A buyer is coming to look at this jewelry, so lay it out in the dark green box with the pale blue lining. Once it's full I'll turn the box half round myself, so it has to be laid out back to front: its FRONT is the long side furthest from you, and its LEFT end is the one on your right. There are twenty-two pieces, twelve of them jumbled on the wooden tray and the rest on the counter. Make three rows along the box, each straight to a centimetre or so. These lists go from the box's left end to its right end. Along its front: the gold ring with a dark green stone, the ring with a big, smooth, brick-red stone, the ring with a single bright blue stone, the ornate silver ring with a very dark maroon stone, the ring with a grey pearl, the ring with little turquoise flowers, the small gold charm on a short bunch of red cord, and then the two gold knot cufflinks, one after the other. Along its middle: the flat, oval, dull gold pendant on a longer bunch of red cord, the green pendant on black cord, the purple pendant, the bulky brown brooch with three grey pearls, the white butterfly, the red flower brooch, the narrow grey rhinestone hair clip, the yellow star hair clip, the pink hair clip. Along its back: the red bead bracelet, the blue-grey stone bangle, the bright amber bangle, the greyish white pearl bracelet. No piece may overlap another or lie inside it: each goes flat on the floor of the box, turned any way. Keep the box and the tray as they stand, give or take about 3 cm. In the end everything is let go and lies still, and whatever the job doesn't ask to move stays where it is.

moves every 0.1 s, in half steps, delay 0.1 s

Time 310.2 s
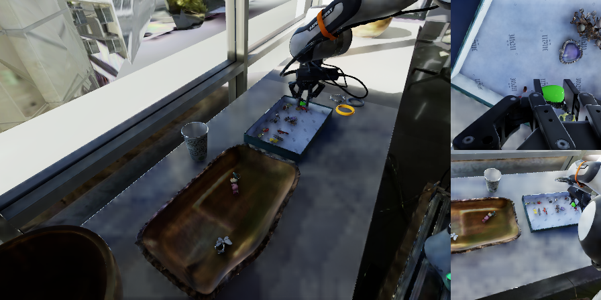C541 R575631467501600502400501509029e606509364

R490494494495508503490
R490492492495506503490
R490492492495506503490
R492492494495506503490
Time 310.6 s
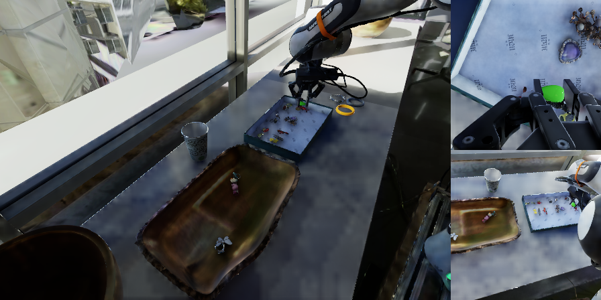C541 R574630466500600501401500511029e606509364

R495494497
R495498497
hold
R498504499
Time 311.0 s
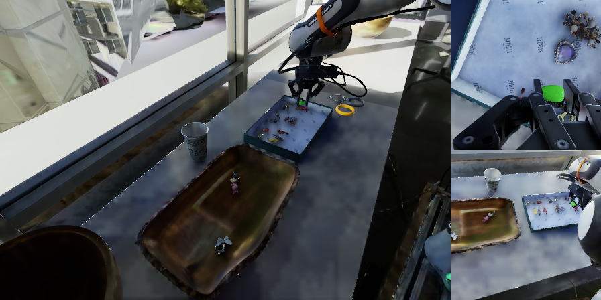C541 R574629466499600500401499513029e606509364

hold
hold
hold
hold
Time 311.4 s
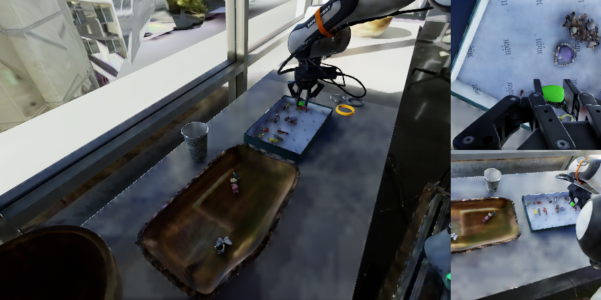C541 R574630466500600499401500513029e605509364

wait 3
R500516500500502500490
R500534500500506500490
R500534502500506500490
R499540504502508500490
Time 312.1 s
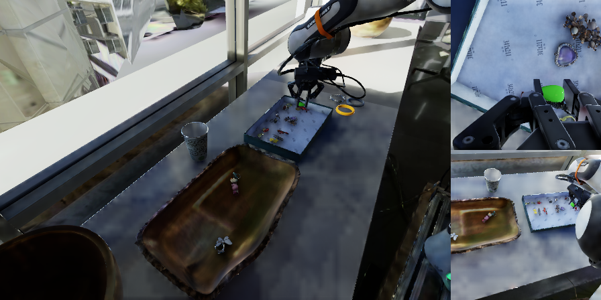C541 R574632465500600498401500515029e604510365

R498538509504508499490
R496536511504508501490
R496530509504506501490
R494526510504504501490
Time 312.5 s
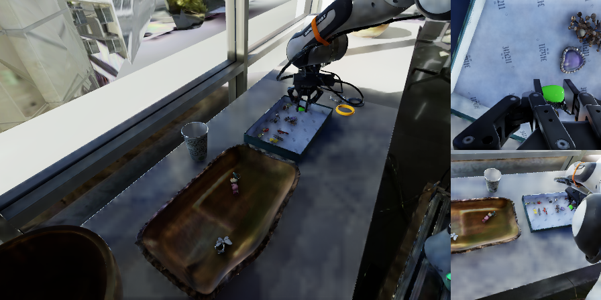C541 R574637465500600498402501518029e603512367

R494524510
R494520510
R494518508
R494516508
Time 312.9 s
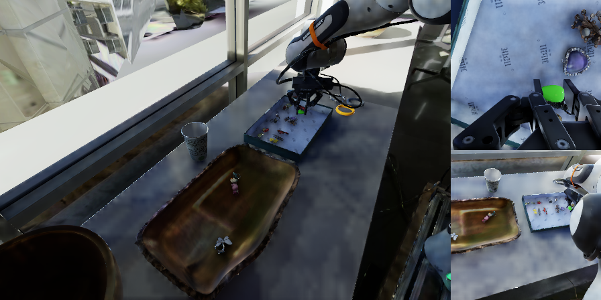C541 R574640465501600498402501519029e602513368

R493514506
R493512504
R493508504
R493506504
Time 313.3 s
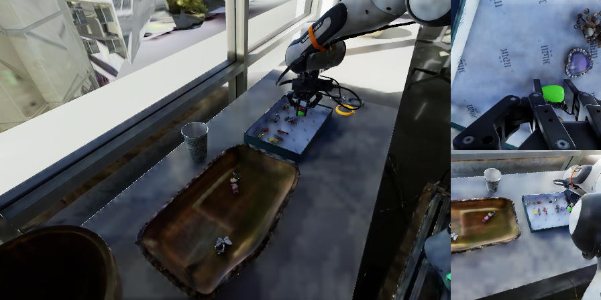C541 R575641465501600498402501519029e602514368

R493506504
R493504504
R496506501
R500504500
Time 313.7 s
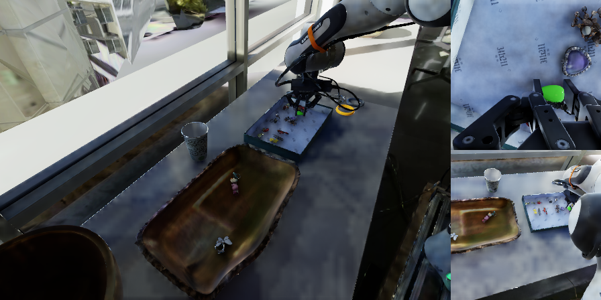C541 R573642466500600499402501519029e601514368

R503502497
R505500497
R505500497
R503498497
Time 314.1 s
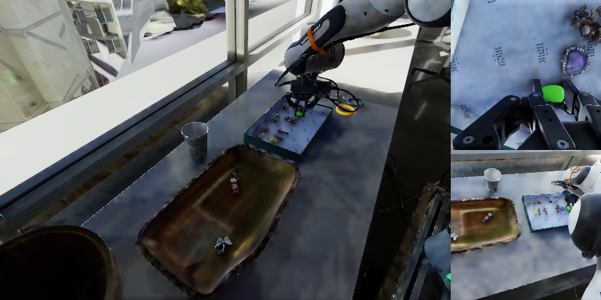C541 R573642466500600500402500519029e601515368

R503498497
R503498497
R503498497
R503498495
R501498496
R501498496
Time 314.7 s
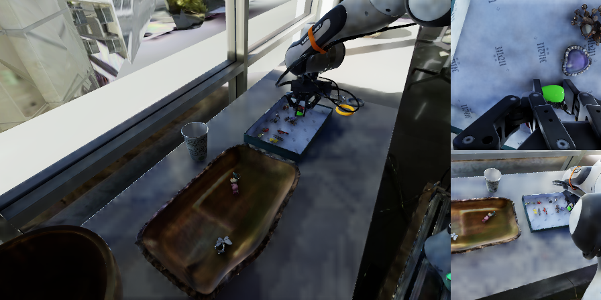C541 R574642466500600500402500519029e602514368

hold
R500498498500500500517
R500498498500500500517
R500498498500500500517
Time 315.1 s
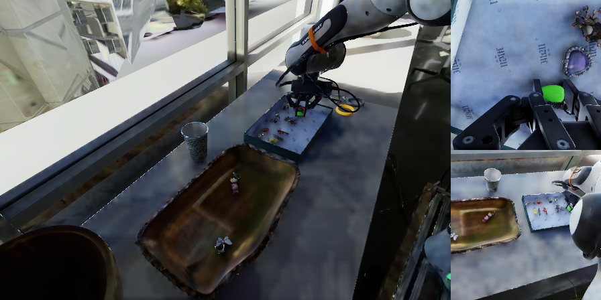C541 R574642466500600500402500520036e602514368

R498498500500498500509
R496496501
R497496503
R499498502
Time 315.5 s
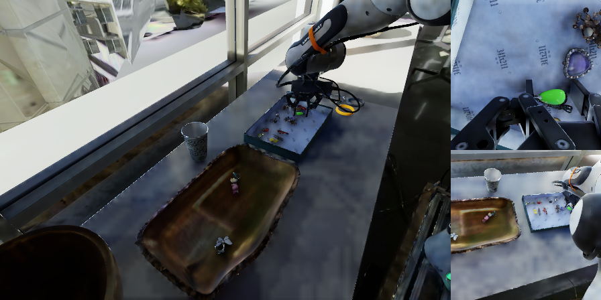C541 R574642465500600500402500519045e602514368

hold
hold
hold
hold
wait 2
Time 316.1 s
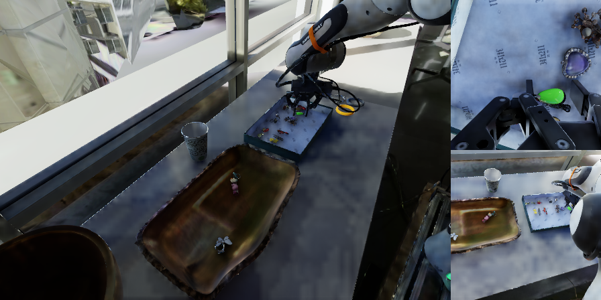C541 R574642465500600500402500519045e602514368

R502476501
R502450500
R496432491
R495420477
R487430454
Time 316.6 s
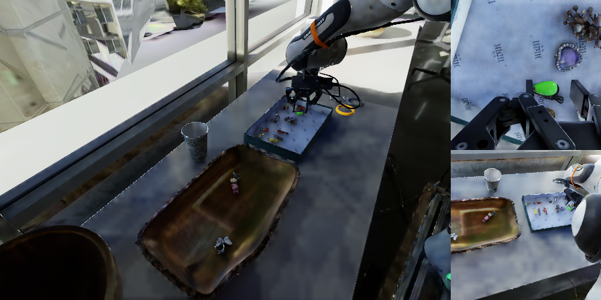C541 R572637466498600501402498518045e603512366

R481442435497504495500
R477460419497504495495
R475470411497504495495
R477476411497504495500
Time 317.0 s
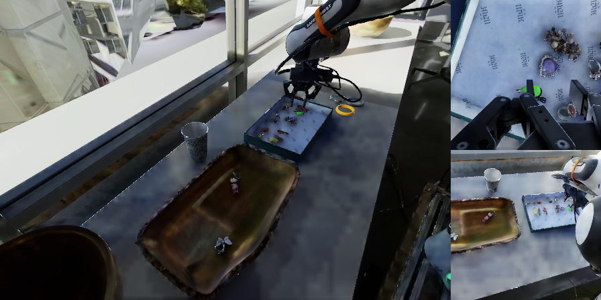C541 R567628460497600501402497517042e605506361

R478478413499504494500
R475478411499506494500
R473480408501506496500
R470480406501506496500
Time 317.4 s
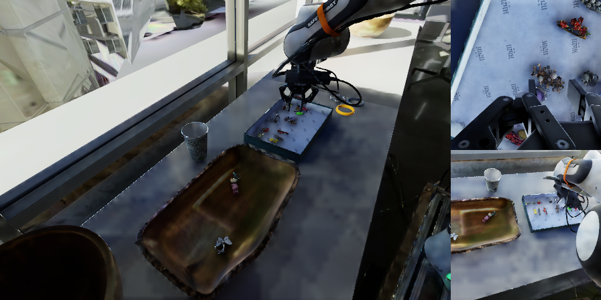C541 R561625446499600499401499517040e607501353

R479484425501504498500
R477486425
R475488426503504497500
R471488418503506497500
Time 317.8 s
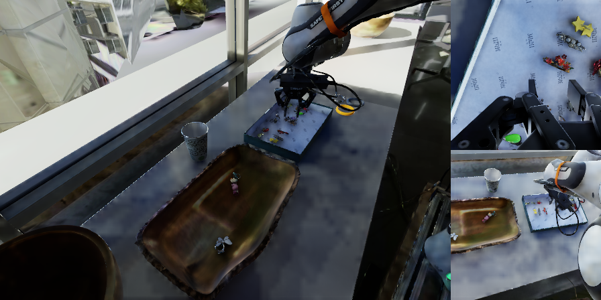C541 R555623435499600498401499517040e609498348

R474490430503506497500
R471490427504504499500
R468490423
R465490418
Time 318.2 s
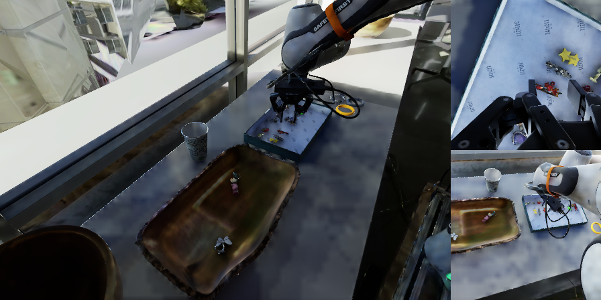C541 R550622424500600499401500517040e611495343

R471490429
R471492427502506500500
R469492427502506500500
R465492420504506499500
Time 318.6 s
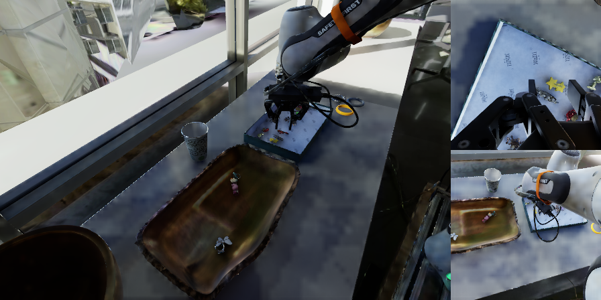C541 R544621414500600498401500517040e613493340

R470494433504504499500
R469494429
R469496427
R466496422504506499500
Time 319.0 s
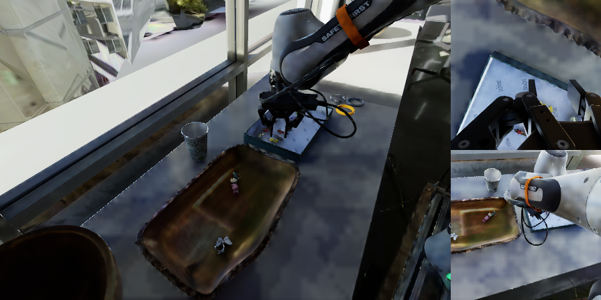C541 R538621403500600499401500517040e614492336

R471496435504506499500
R468496431504506499500
R467496430
R464496422
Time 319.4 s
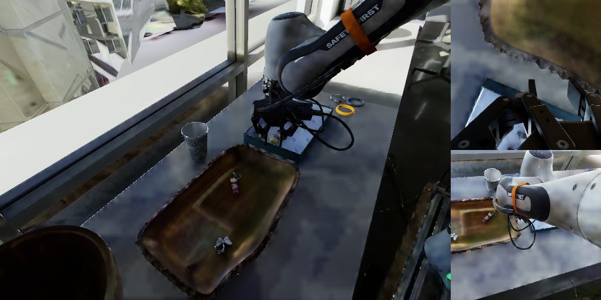C541 R532620391500600499402500518040e615491334

R469498435
R468498433
R466500432
R462500425
